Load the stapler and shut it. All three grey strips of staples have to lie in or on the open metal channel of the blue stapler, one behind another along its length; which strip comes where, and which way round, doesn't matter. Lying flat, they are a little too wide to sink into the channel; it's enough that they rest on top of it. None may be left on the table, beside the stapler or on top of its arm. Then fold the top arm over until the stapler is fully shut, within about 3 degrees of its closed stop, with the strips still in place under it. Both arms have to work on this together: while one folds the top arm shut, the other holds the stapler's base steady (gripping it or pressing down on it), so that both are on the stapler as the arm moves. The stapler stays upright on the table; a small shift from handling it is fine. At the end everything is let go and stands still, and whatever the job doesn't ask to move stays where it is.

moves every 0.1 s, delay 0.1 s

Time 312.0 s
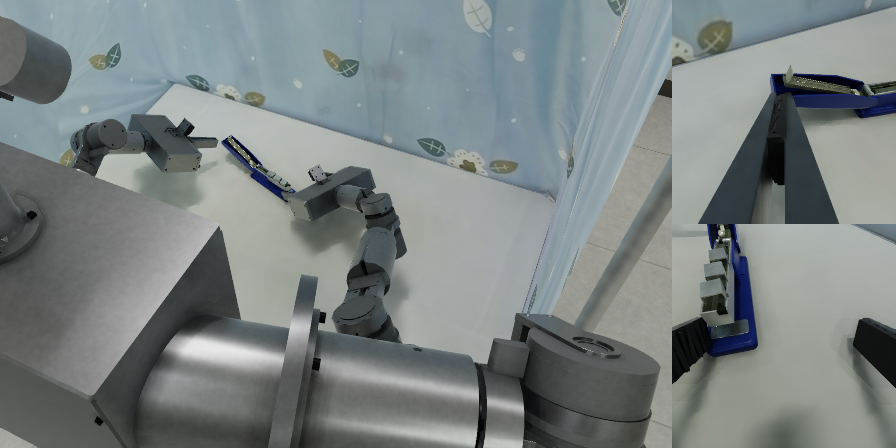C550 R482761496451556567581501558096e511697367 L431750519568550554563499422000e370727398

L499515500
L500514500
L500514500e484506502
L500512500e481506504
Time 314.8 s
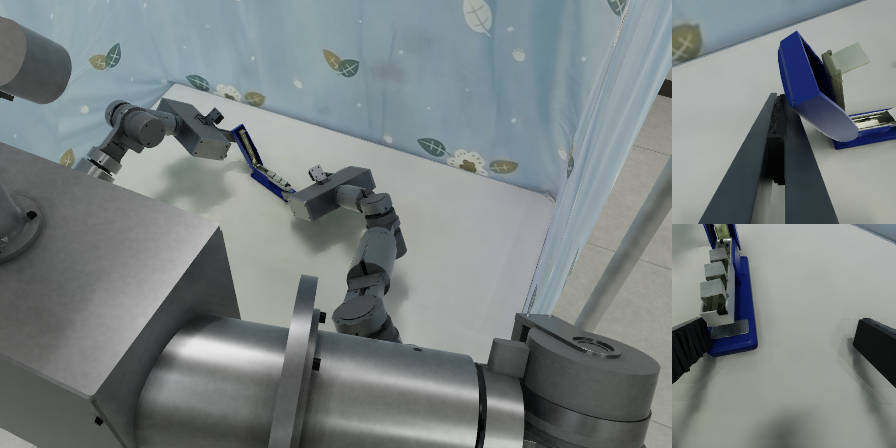C550 R482761496451556567581501558096e511697367 L445746519560565548563500422000e365728416

L509491493497503504500
L509491493497503503500e501496517
L509491493498506503500e497497521
L508494493498509505500
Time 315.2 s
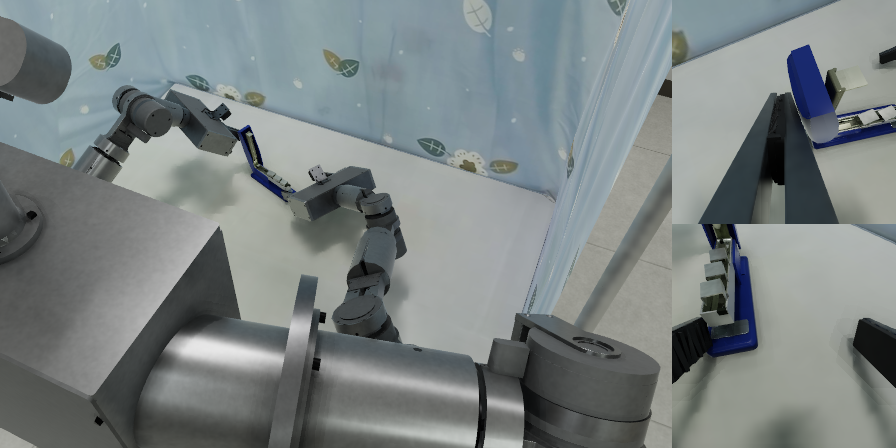C550 R482761496451556567581501558096e511697367 L449743516558569542559500419000e368726421

L509493494498508504500
L510494492498508504500
L510496491498509504500
L509496492498509503500e502493519
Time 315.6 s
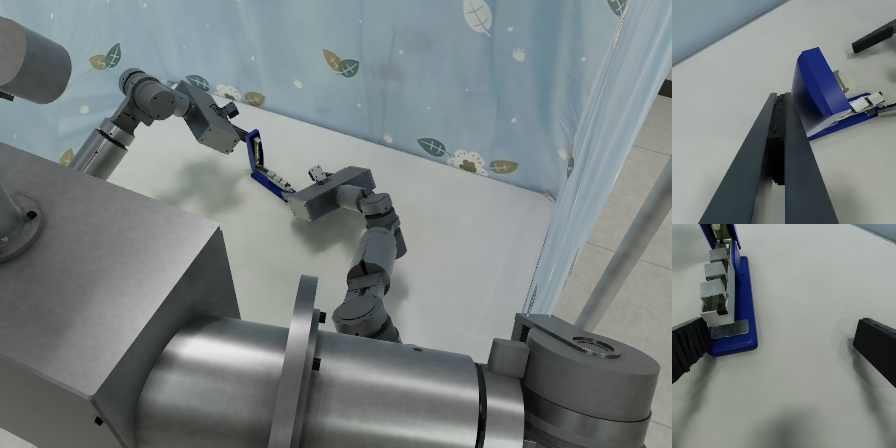C550 R482761496451556567581501558096e511697367 L452741512558575531547500412000e370723428

L509497493499509502500e499495515
L510498493500509501500
L510498491501509500500
L509500491501509500500
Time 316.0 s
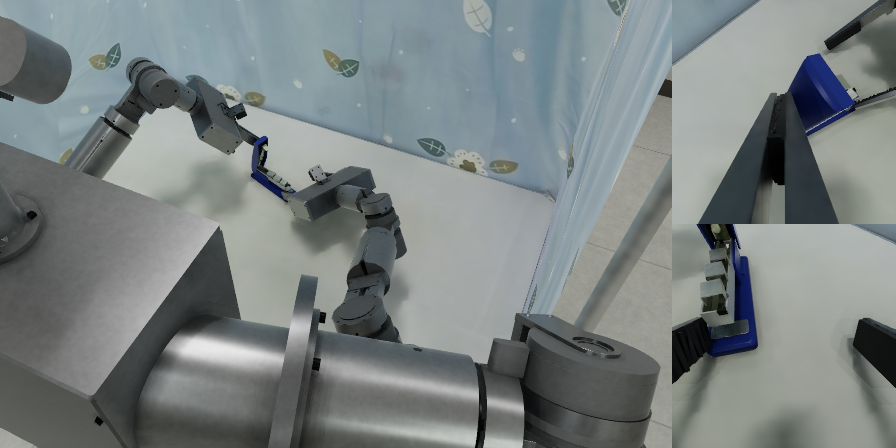C550 R482761496451556567581501558096e511697367 L457740508560577522534500406000e371720434

L509502491500509500500
L510502492500509500500
L510503492500509500500
L509503491500509500500
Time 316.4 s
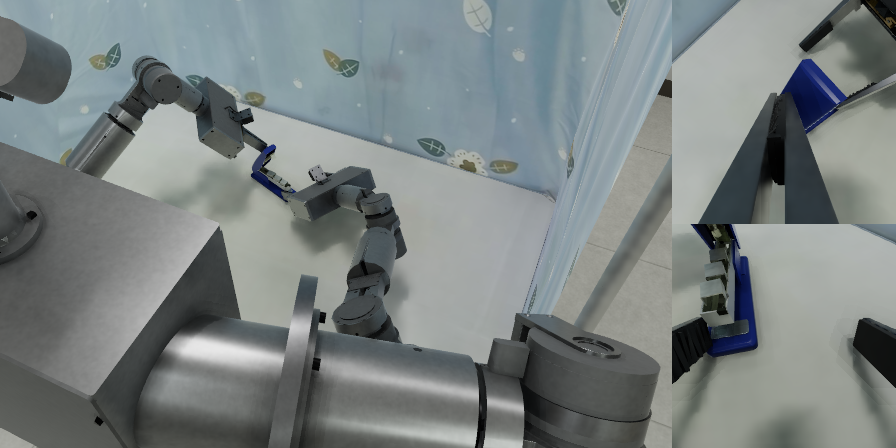C550 R482761496451556567581501558096e511697367 L461741504563577513521500402000e371719436

L508504492500508500500
L508505493500508500500
L508505493500508500500
L507505494500507500500
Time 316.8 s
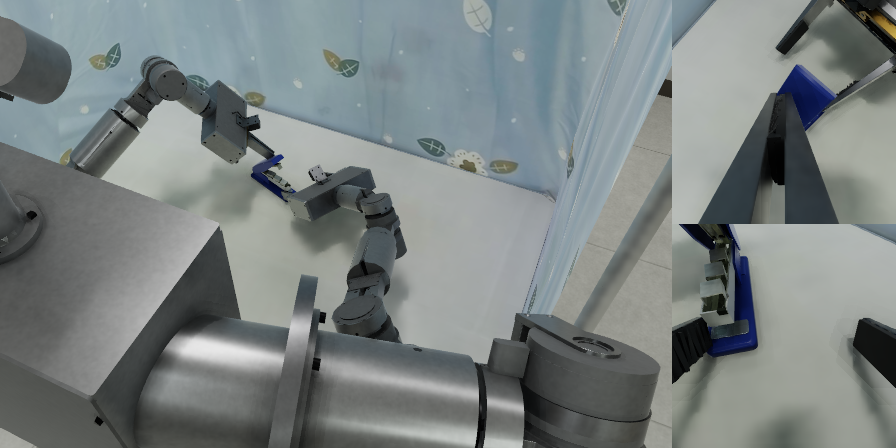C550 R482761496451556567581501558096e511697367 L465743500564577505508500400000e372718438

L505504495500506500500
L504504496500505500500
L504505497500505500500
L504504497501505500500
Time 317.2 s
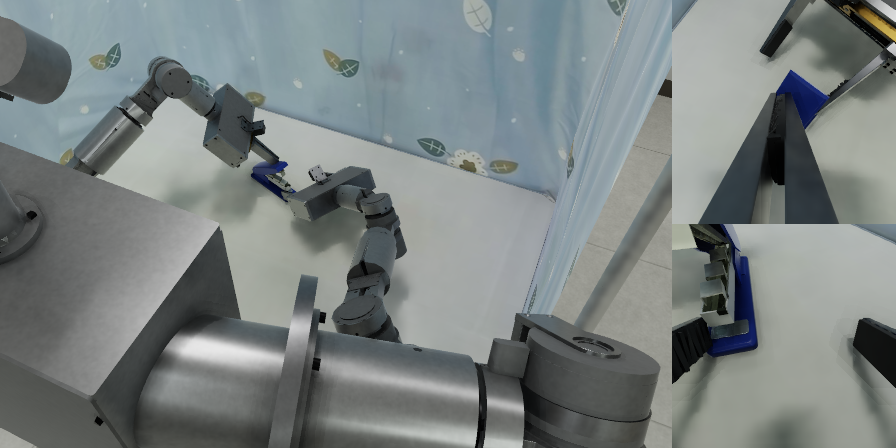C550 R482761496451556567581501558096e511697367 L467745498564577499498499400000e372717440

L503504497501504500500
L503504497500504500500
L503503497500504500500
L502502498
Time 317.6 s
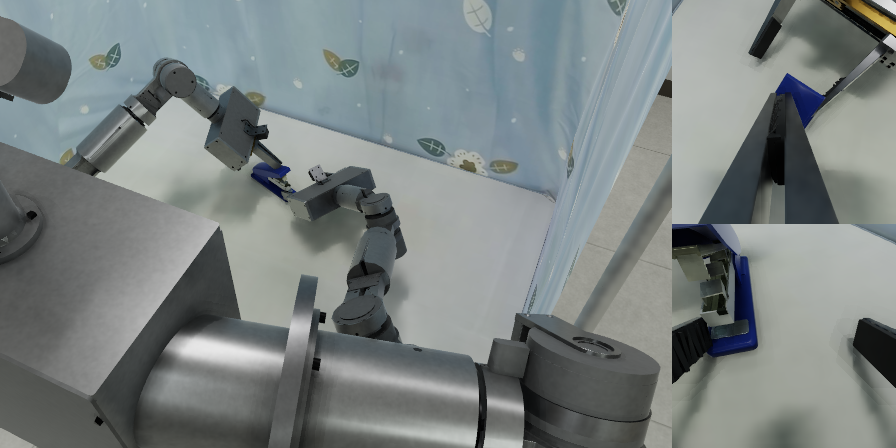C550 R482761496451556567581501558096e511697367 L469747496564577495492500400000e372716441

L502502499
L502503499
L501503498500501500500
L501503498
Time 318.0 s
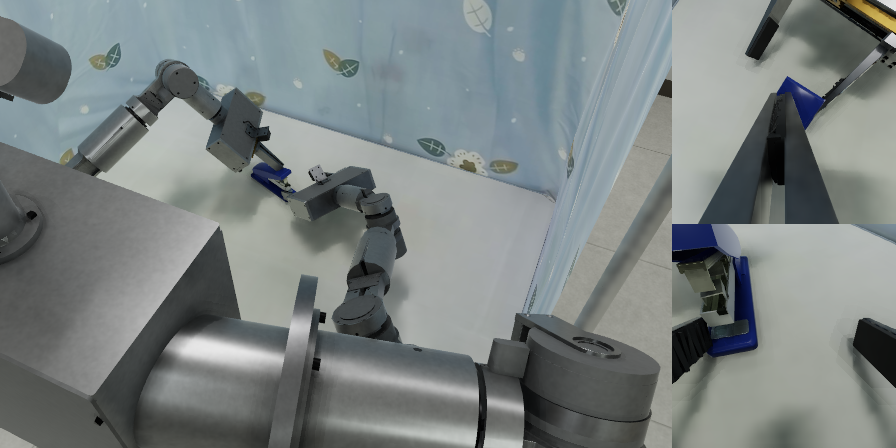C550 R482761496451556567581501558096e511697367 L470748496564576494491500400000e373716442

L501503499
L501502498
L501502498
L501502499500501500500
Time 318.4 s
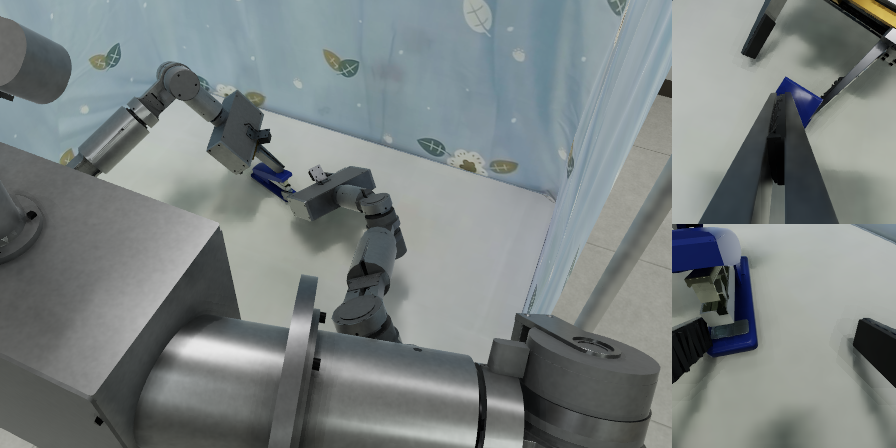C550 R482761496451556567581501558096e511697367 L470749495564576494490500400000e373716441

L501502499
L502501499
L502502499
L501502499
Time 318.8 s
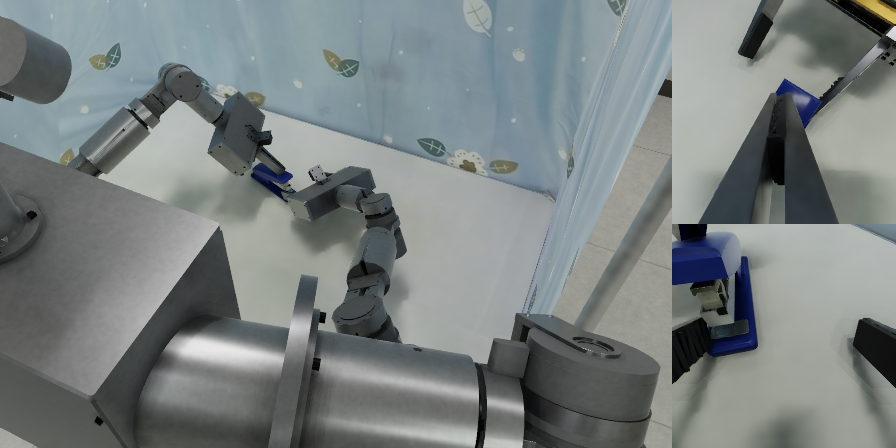C550 R482761496451556567581501558096e511697367 L471749495564576493489500401000e373716441

L501502499
L501502499500501500500
L501502498
hold
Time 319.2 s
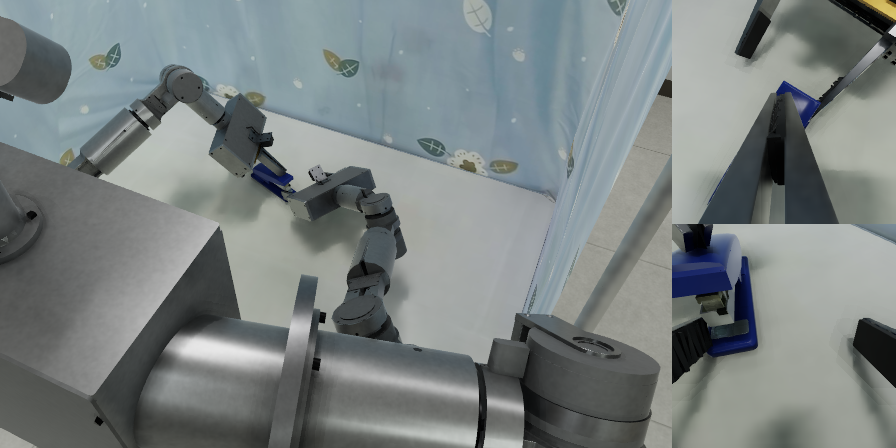C550 R482761496451556567581501558096e511697367 L471750494564576493489500401000e373716441

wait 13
R501495499 L500494500
R501489499 L500488500
R499493500 L500492501
Re503504499 L500498501
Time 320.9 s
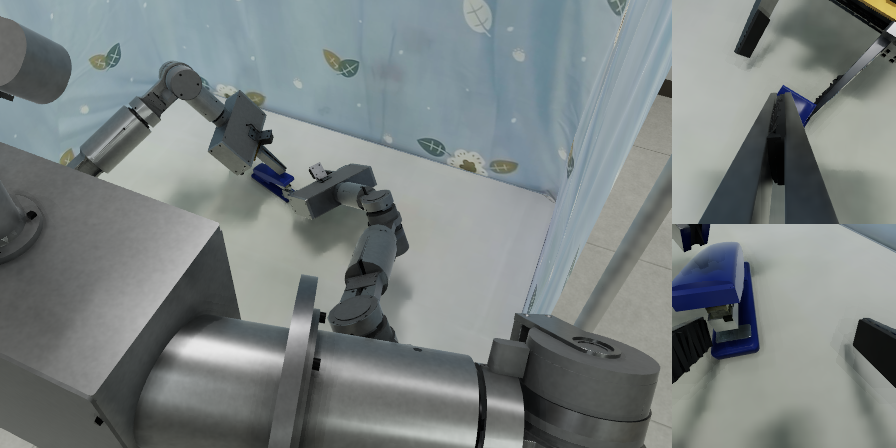C550 R483759495451556567581500559096e510697366 L471748494564577493488500401000e374715441

Re503504499
hold
hold
hold
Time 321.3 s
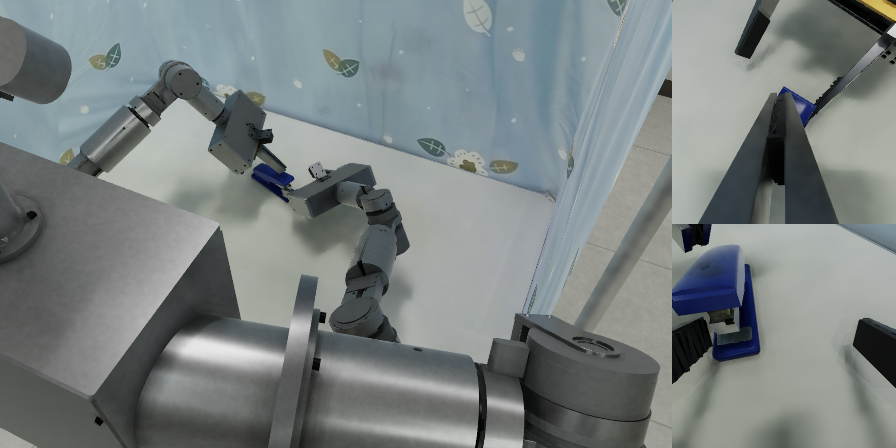C550 R482759495451556567581500559096e510697366 L471748494564577493488500401000e374715442

R502495497 L498495500500500500540
R504490494 L495490500500500500540
R503489494 L495489501500500500539
R504489494e500509492 L495489502500500500520
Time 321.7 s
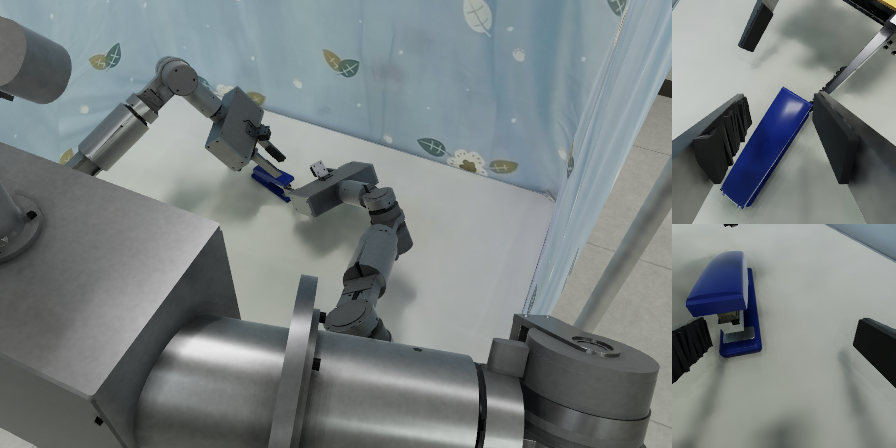C550 R484755494451556567581500559096e508698364 L469744494564577492488500401056e373715442

R504489494e503512491 L495488501
R505491494 L495488501
R504490494 L494489501
R502493496 L496493501
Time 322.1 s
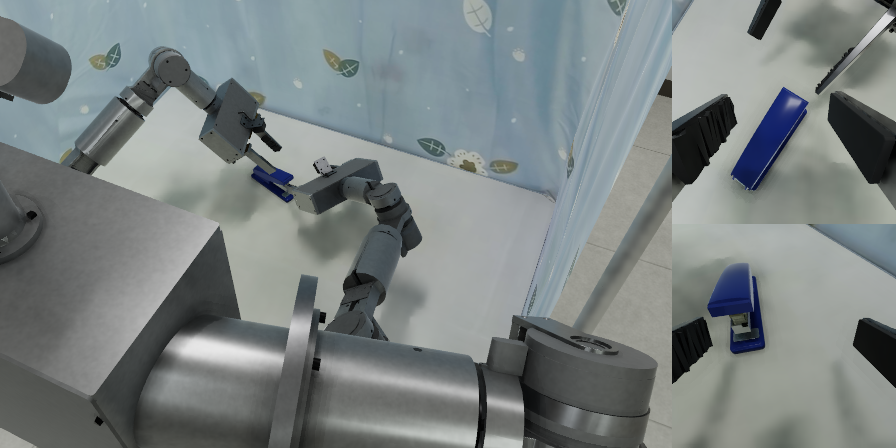C550 R486751491451556567581500559096e507700361 L467740495564577492488500401060e373715443

R500498499e508509497 L500498501
Re509509498
R502502499
hold
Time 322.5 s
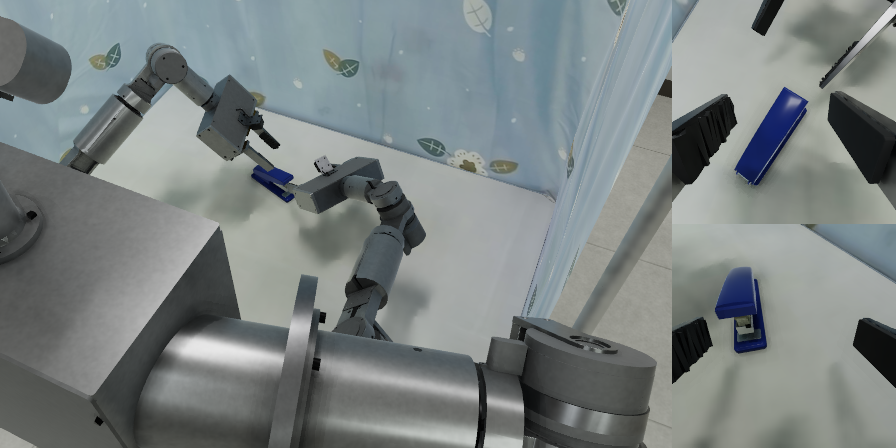C550 R486749491451556567581500559096e508702360 L467739495564577492488500401060e373714444

hold
hold
hold
hold
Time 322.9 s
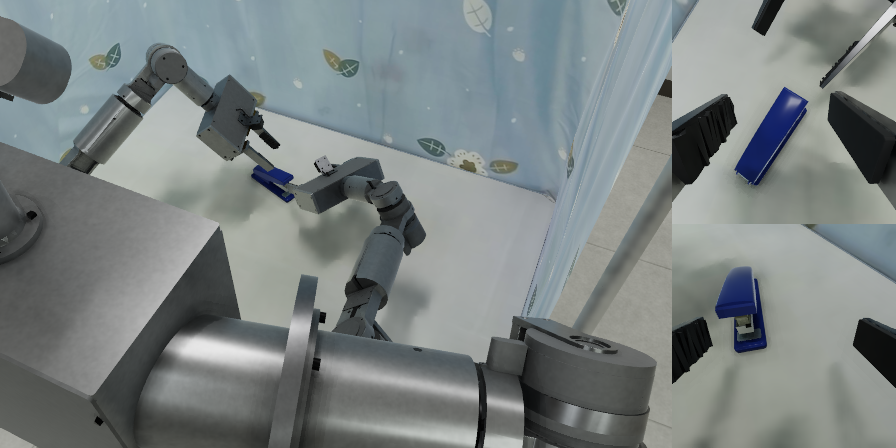C550 R486749491451556567581500559096e508702360 L467739495564577492488500401060e373714444

R501508501e500498502
R500521502e498492506
R497521501e496491506
R497508500e498496503
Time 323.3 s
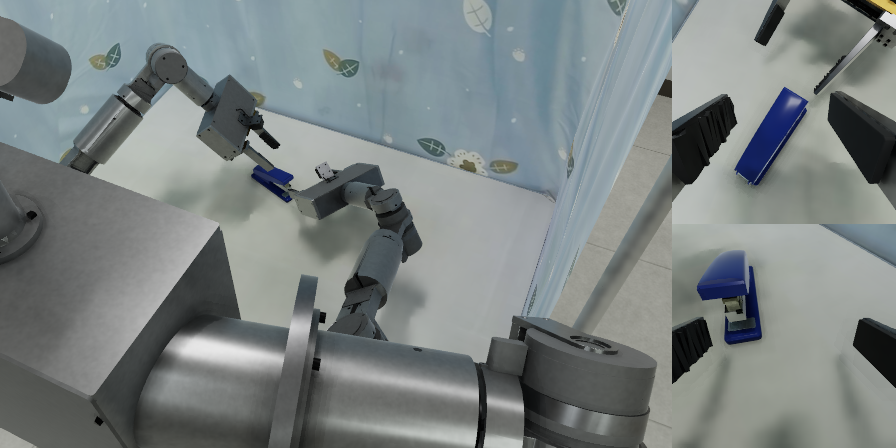C550 R486755491452556567581500559096e508701361 L467739495564577492488500401060e373714444

hold
hold
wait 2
R497504505e505499504
R491510513e514498512
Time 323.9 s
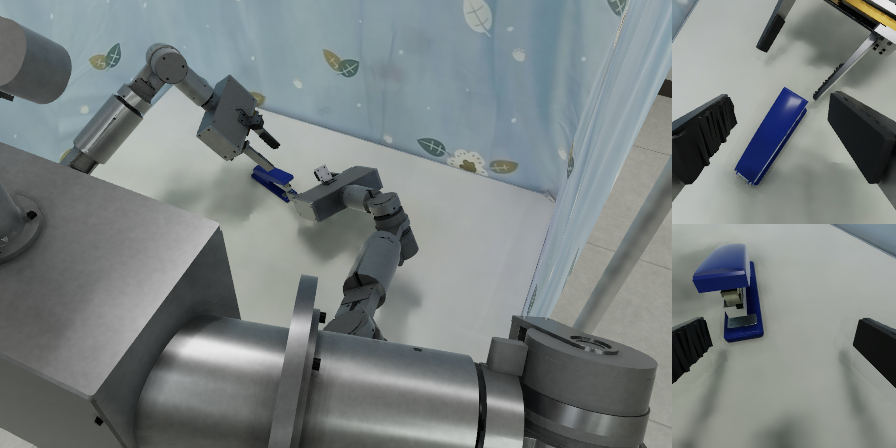C550 R485757492451556567581500559096e508700362 L467739495564577492488500401060e373714444

R491510513e515497513
R497504506e507498506
hold
hold
